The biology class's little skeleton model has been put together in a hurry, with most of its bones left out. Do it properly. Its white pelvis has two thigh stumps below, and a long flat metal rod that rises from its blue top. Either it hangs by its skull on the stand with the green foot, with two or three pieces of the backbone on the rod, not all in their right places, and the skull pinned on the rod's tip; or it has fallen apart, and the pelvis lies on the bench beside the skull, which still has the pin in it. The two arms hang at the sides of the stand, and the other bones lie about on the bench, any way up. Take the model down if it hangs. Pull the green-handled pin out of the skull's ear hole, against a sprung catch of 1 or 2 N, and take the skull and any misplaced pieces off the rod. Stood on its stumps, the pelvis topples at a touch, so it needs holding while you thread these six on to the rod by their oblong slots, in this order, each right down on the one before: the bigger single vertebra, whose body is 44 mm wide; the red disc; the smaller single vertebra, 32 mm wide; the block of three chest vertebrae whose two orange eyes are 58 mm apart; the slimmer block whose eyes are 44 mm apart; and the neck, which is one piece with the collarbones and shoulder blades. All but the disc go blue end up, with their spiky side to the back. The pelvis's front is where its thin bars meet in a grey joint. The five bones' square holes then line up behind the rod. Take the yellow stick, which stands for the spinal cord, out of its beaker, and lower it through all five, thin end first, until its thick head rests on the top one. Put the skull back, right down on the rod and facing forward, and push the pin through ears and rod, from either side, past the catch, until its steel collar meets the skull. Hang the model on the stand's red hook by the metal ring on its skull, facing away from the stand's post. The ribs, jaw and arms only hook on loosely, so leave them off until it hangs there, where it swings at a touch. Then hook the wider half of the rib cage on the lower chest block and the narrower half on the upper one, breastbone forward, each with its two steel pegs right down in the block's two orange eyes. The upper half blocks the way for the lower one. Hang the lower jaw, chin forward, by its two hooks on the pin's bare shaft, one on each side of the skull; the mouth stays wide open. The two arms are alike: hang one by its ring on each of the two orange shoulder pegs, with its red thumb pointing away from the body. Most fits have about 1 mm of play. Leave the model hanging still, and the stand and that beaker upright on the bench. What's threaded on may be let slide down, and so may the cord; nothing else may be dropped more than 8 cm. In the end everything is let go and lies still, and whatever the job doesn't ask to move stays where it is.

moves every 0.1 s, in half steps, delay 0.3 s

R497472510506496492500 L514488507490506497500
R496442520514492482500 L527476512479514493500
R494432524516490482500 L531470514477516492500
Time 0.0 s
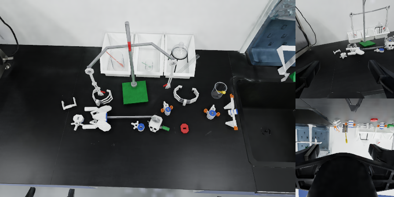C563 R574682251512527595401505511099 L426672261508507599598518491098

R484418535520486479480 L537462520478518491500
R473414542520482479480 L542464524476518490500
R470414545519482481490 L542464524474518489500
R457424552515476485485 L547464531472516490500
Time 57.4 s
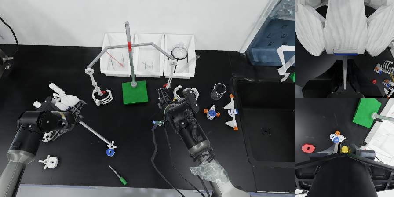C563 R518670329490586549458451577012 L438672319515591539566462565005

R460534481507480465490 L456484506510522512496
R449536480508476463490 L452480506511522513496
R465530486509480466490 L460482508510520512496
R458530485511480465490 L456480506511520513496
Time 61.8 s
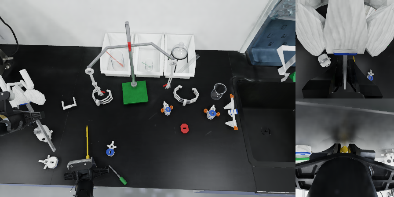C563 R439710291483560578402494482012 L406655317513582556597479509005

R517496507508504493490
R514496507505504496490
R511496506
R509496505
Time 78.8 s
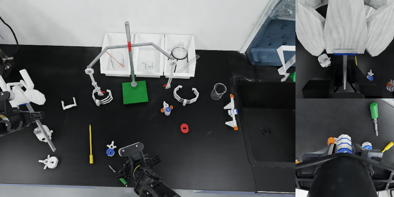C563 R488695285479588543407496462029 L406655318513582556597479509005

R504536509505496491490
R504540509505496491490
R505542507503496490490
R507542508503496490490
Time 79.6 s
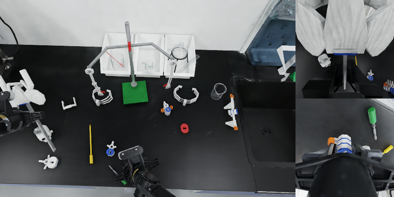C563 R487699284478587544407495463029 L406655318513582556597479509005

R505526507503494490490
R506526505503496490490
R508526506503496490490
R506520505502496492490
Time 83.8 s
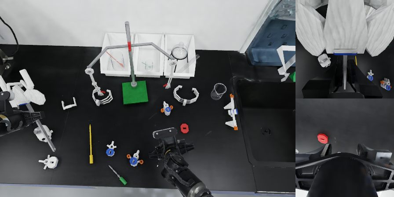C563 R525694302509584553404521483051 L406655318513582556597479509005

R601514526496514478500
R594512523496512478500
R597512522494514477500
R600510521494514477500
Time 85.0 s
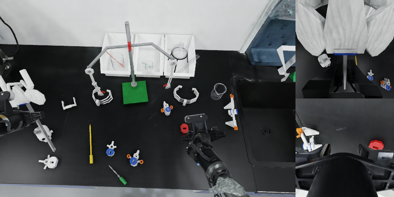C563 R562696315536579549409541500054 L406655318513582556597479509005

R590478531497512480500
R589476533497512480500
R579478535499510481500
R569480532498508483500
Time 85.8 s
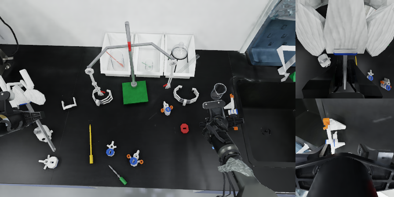C563 R583694327548574546414551507054 L406655318513582556597479509005

R531486505497506492500
R529488504497504492500
R531490505497504492500
R530492507499504493500
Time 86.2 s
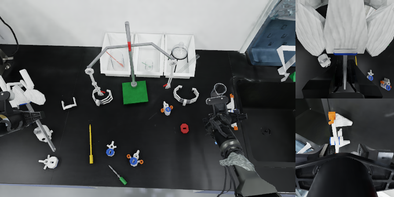C563 R587693331550573546416553508054 L406655318513582556597479509005

R529492506499506493500
R529490506499506493500
R523484503499504493500
R521482500499504493500
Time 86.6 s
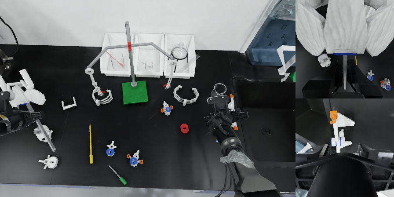C563 R589695333551573545416554507054 L406655318513582556597479509005

R520480497499504493500
R518480496501504494500
R518480496501504494500
R518482496501504494500
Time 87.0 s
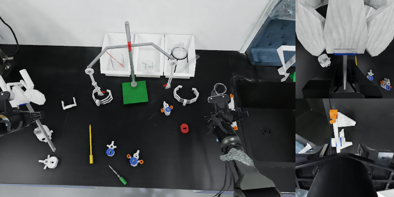C563 R590696334551573544416554508054 L406655318513582556597479509005

R516482495501504494500
R511484497
R508486497
R503490499
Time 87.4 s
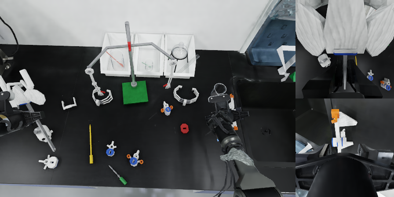C563 R591695334552573545417555508054 L406655318513582556597479509005

R502494501
hold
hold
hold
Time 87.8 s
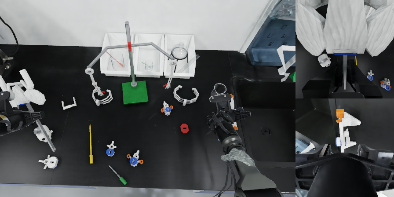C563 R592694333554572544418556509054 L406655318513582556597479509005

hold
R511512510
R518524516
R523532521
R517534516
R509532516
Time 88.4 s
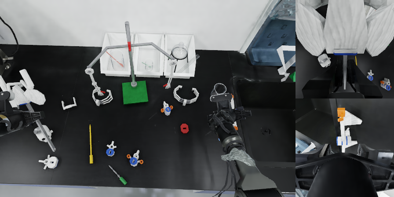C563 R593693334554571544418556510054 L406655318513582556597479509005

R507526517
R505524516
R506524514
R504522514
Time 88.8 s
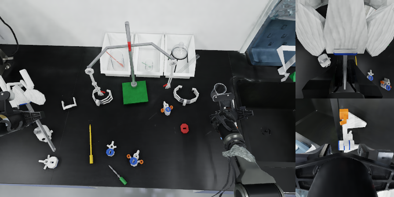C563 R597697336555571543418557510054 L406655318513582556597479509005

R504522514
R504520514
R502516510
R498512508
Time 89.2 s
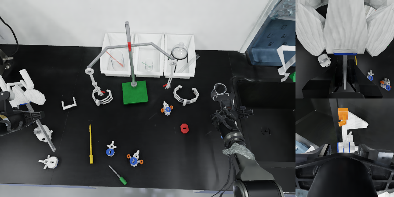C563 R598700337555571543418557510054 L406655318513582556597479509005

R496510507500496500460
R495508506500496500460
R495508504500496500460
R495510504499498502464
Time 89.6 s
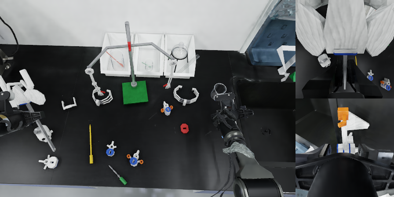C563 R599701338555571543418557510054 L406655318513582556597479509005

R495508504499498502464
R496508503499498502464
R496508500
R496508500
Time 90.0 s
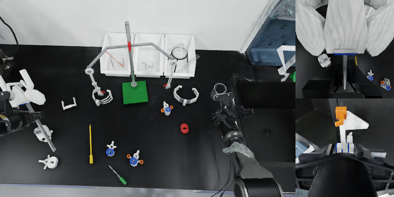C563 R599701338555571544419557510036 L406655318513582556597479509005

R496508498
R496506498
R496506498
R498506499
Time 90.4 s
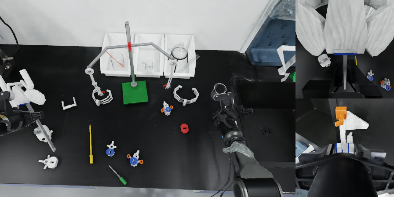C563 R599701339555571544419557509036 L406655318513582556597479509005

R499506497
R498506499
R498506499
R498506499
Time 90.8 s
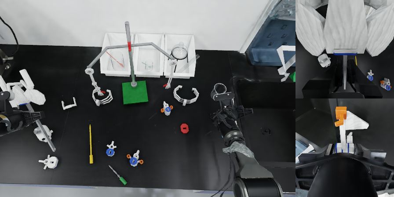C563 R599701339555571544419557509036 L406655318513582556597479509005

R498504499
R498504499
R498504499
R498504499
R498504499
R498504499
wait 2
R499482497
R499462497
R480438496498494499490
R463416497499488497490
R444406500499480497490
R433402503500474496490
R428408503499472497490
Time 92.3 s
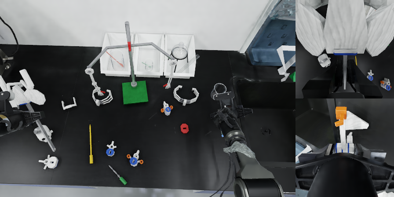C563 R597700339552574543417555506036 L406655318513582556597479509005

R426418499499470497490
R424424498499470497490
R428430500499470497490
R426434499501470498490
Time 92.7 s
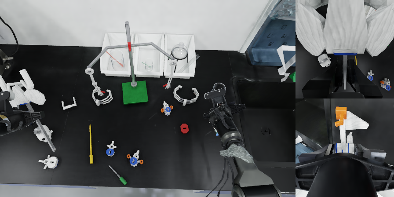C563 R585693338544577546416553492036 L406655318513582556597479509005

R423434500501468498490
R430436499503470499490
R428438500503468499490
R423440500504466500490
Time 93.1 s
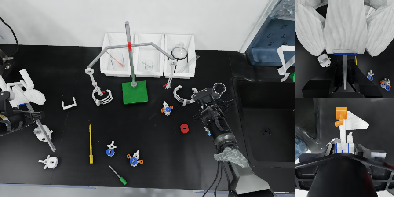C563 R571689337535580548417551475036 L406655318513582556597479509005

R429442501504468500490
R426442504506466501490
R420442505506464501490
R427444505508468502490
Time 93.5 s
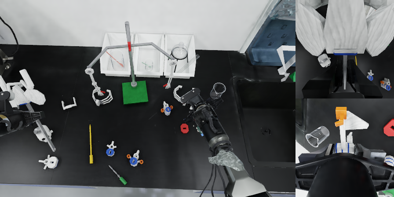C563 R558687336525583550422548459036 L406655318513582556597479509005

R424450507508468502490
R417456508508466502490
R425458510508468502490
R420464510510466503490
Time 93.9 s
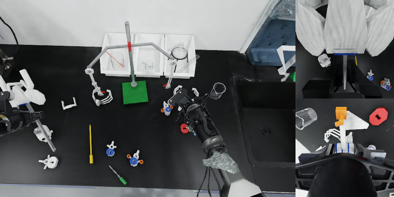C563 R547685336515584552429546446036 L406655318513582556597479509005

R417466511510466503490
R419464512512468504490
R413462515513468505490
R410460516515466506490
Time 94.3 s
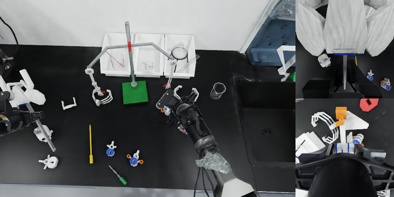C563 R533684336504585553440544433036 L406655318513582556597479509005

R412460517516466508490
R410460516516466508490
R406460516518466509490
R407458514519468510490
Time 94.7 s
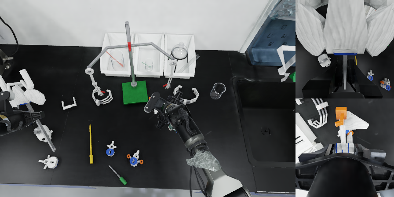C563 R519686337494585552452543423036 L406655318513582556597479509005

R405458513519468510490
R403456512521468511490
R404454511521468511490
R403456508522468514490
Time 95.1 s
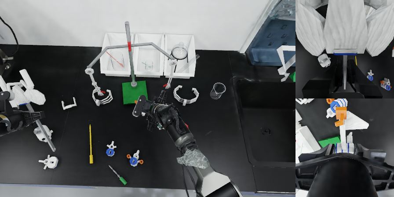C563 R507689337484585551464543417036 L406655318513582556597479509005

R402456505522468514490
R402456505524468515490
R403460503524470515490
R409460502523472517490
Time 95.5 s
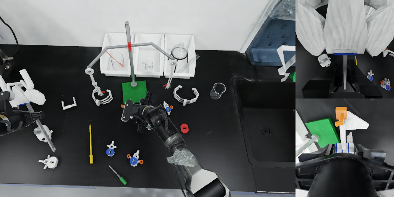C563 R492693337473583549480545413036 L406655318513582556597479509005

R419458503521476516490
R438460506519482515490
R456458511517488516490
R466460509515494515490
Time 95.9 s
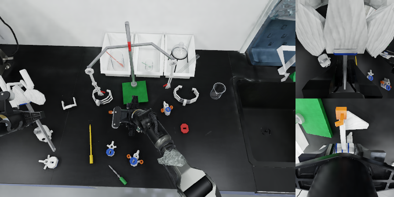C563 R479699336464581547494548412036 L406655318513582556597479509005

R475460509511496513490
R478466507510498512490
R482474504508498511490
R483480502508498511490
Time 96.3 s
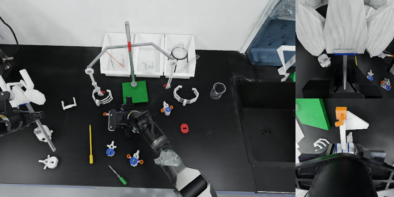C563 R474701336459578547498551414036 L406655318513582556597479509005

R486484501506498510490
R488486501505500507490
R489492499503500506490
R490498497502500505490
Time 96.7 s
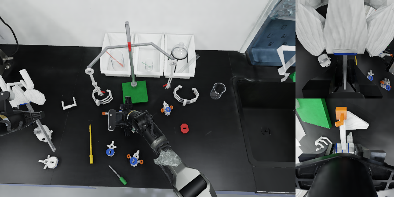C563 R472701337457576549498553415036 L406655318513582556597479509005

R493498496
R493496496
R494496495
R494496495
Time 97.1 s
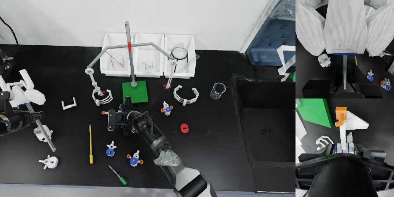C563 R472701338456574550497555416036 L406655318513582556597479509005

R492496494
R494496495
R494496495
R496498495
R496496498
R498496499
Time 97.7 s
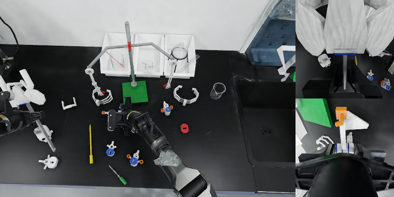C563 R472701338456574551497555417036 L406655318513582556597479509005

R498496499
hold
hold
hold
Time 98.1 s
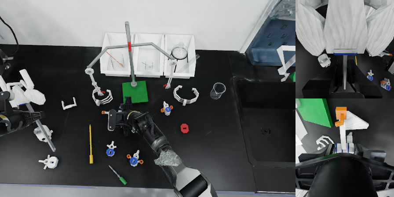C563 R472701338456574551496555416036 L406655318513582556597479509005

hold
R498498499500500500522
R498498499500500500522
R498498499500500500518
R498476508507500504500
R499466511508502506500
R501468512509502505500
R502470510507502504500
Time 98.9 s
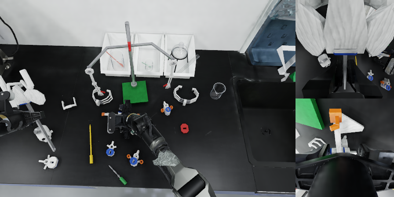C563 R471705336457577547498552414056 L406655318513582556597479509005

R502474510507502504500
R503482508
R503490506
R504498505
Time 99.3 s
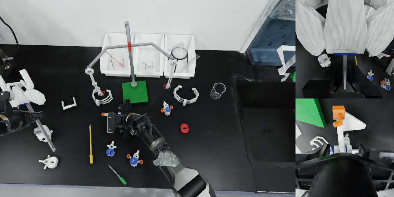C563 R471703336456576548498553415056 L406655318513582556597479509005

R505502503
R504502502
hold
hold
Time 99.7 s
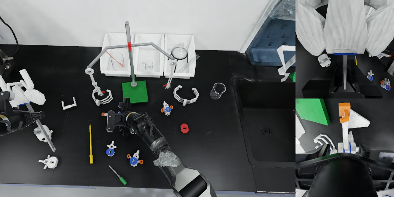C563 R471701337455574550496554416056 L406655318513582556597479509005

hold
R511484492
R523468483
R536454469
R543446462501498498500
R557460465505500494494
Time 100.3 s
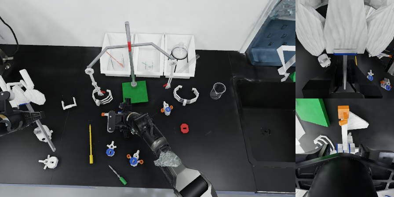C563 R472701336456575550496554416056 L406655318513582556597479509005

R569478473513500489494
R563494483515500490500
R567494501524498485495
R572488513532498483495
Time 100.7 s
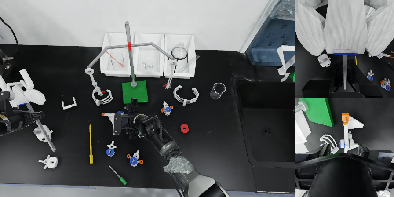C563 R480691330457574551496555417053 L406655318513582556597479509005

R557490516528498485500
R553480519533494485500
R552472521536492483500
R553462523542490481495
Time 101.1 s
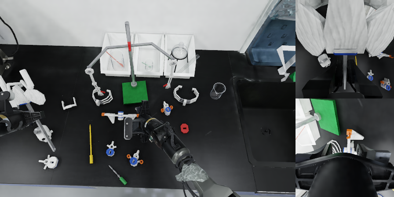C563 R492688330462569561500566425048 L406655318513582556597479509005

R550454524546488481495
R539456520543486482495 L530506495497506496496
R528458515541484483500 L559514491497514492496
R517470511531486485500 L569518489496516491496
